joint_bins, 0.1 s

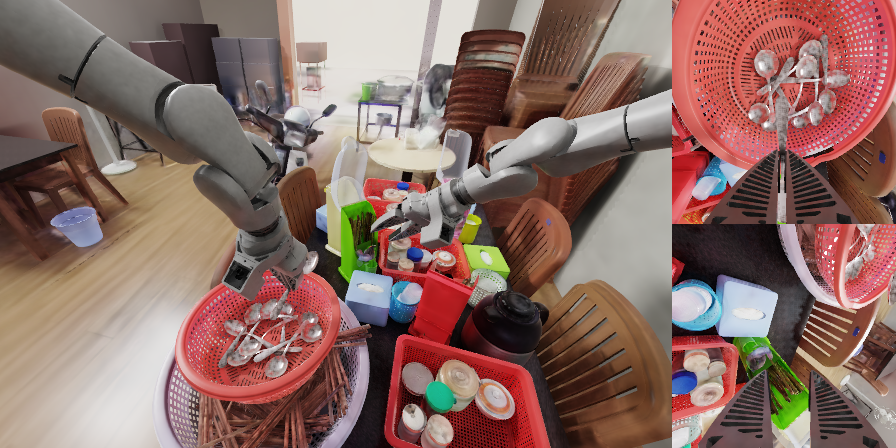R joints 73 -45 -149 -97 -27 19 0, 636 -100 301, 42 52 -74, -10 84 53, 53. L joints -90 34 149 -131 31 -20 -36, 459 125 289, 34 -6 -94, 45 89 10, 7. Base. Camera 53 25 746, 81 1 -58, 1 -100 1

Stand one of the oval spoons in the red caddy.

129 126 128 129 136 132 130 117 128 127 128 126 136 129 130 0 128 128 128
